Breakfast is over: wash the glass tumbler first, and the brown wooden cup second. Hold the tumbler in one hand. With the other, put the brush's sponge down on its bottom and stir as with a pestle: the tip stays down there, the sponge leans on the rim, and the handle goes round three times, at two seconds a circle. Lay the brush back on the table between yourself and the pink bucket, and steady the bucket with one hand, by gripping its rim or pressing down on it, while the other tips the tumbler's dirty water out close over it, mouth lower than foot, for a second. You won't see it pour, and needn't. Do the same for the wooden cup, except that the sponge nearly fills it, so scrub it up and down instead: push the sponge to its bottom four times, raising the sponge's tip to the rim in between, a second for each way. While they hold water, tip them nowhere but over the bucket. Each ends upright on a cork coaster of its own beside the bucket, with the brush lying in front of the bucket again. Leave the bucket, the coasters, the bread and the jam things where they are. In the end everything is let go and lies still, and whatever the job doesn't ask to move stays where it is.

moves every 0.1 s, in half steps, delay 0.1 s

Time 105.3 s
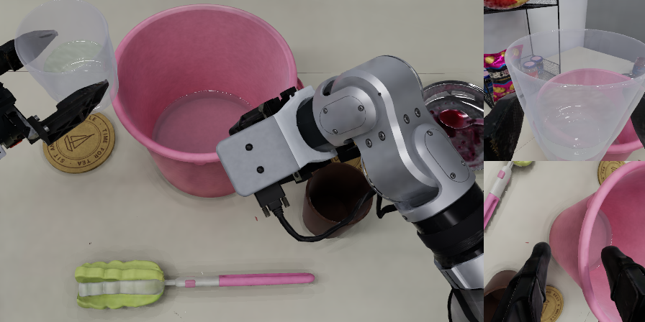C565 R501627309447584513454459579039e550603265 L465604325572507569569500428075e415622257

R495520520 L541506552496494502490
R489514513e496488504 L545504552
R494508508e500482502 L532504544
R498500502 L526502539
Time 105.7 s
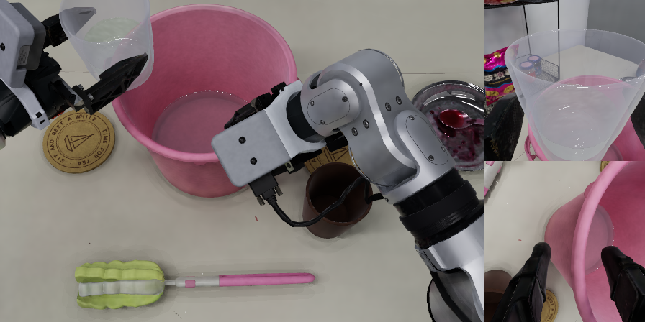C565 R500631313449585513452459578039e547604267 L472605333571509570570498429075e421621265

R494492502 L522498531
R496488504 L519494525
R496486504 L517492521
R496486504 L513488517
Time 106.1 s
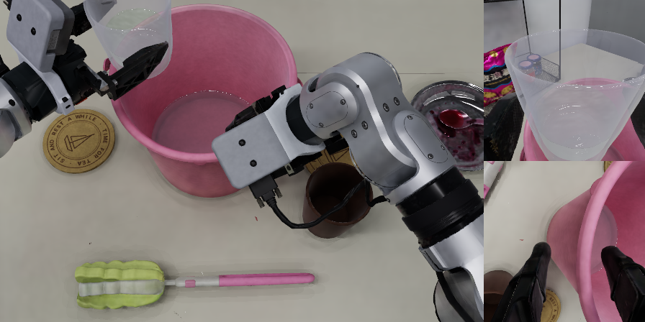C565 R500632312449585512452460578039e548603267 L476607337570511570571498429075e425621268

R498490504 L511488515
R498494504e502484500 L511486515
R500496502e502482500 L515486515
L515486515
